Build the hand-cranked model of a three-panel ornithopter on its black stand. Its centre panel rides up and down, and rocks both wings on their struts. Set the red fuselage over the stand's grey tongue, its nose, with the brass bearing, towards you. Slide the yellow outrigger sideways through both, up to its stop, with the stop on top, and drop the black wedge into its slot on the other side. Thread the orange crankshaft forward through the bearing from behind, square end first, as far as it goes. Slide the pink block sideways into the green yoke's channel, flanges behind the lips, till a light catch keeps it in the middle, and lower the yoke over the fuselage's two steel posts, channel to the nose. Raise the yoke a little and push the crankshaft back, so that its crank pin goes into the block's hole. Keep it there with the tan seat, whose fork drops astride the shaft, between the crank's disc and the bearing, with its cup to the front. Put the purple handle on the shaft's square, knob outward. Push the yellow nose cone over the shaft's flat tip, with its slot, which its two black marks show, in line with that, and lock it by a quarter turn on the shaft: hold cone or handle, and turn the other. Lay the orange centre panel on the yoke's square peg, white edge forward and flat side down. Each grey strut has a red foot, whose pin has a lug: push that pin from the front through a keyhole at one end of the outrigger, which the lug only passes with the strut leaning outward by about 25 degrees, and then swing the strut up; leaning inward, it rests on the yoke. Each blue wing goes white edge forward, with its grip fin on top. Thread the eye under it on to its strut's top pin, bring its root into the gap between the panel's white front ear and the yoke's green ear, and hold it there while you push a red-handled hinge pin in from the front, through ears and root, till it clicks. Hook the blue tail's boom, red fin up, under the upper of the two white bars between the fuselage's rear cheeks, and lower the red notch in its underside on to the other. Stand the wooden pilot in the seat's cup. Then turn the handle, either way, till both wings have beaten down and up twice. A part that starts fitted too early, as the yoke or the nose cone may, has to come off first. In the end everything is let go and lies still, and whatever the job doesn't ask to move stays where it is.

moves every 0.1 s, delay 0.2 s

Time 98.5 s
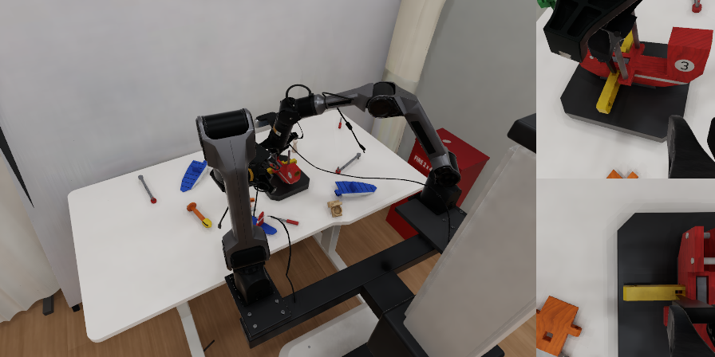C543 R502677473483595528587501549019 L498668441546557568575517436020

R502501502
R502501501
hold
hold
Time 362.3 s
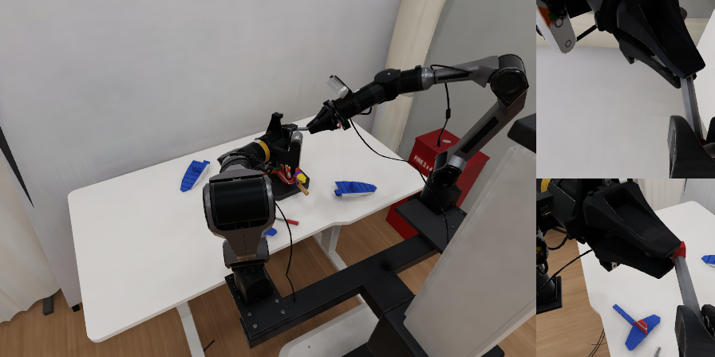C543 R524623434414545478482513597009 L515619427560513579498599486019

L501503496
L501503497
L501503498
L501503498
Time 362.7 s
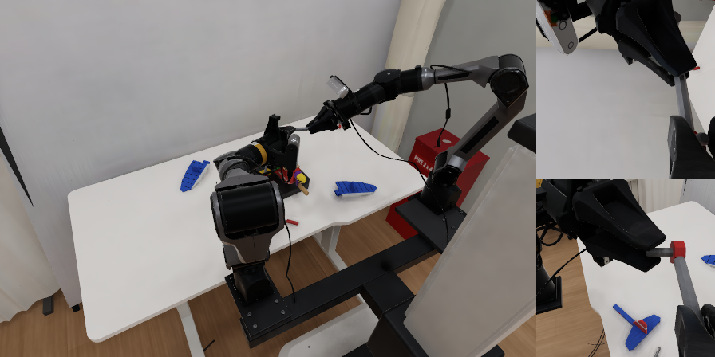C543 R524623434414545478482513597009 L515619426561513578498599485019

L501502498
L501502499
hold
hold
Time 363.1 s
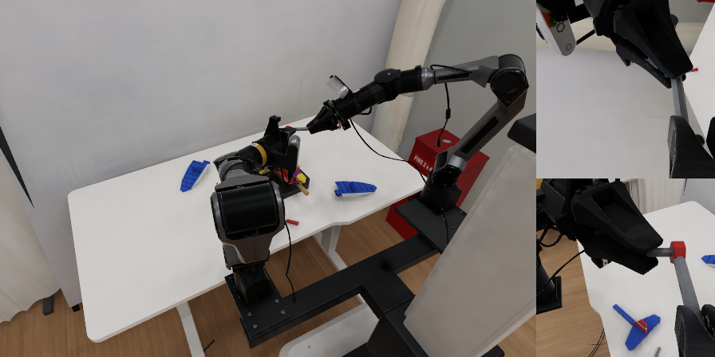C543 R524623434414545478482513597009 L515620426562513577498599485019

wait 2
R509502502497501498493 L497502503498499499500
R518504504494502497493 L495505505495498497500
R537510506487506493493 L491513513489495492500
R553515506482509491493 L489521521483493488500
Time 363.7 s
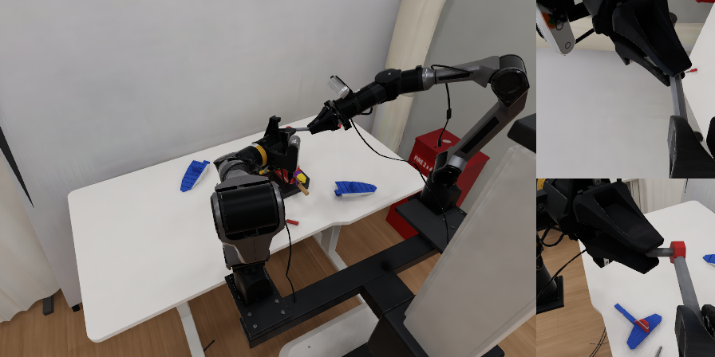C543 R526623434414545477482516597009 L515620426561514578499599484019

R551519506477512488493 L485530528478490485500
R543522505475512487493 L482535532476488483500
R523522510474513487493 L482539531475487483500
R509522516474514487493 L483541530475487483500
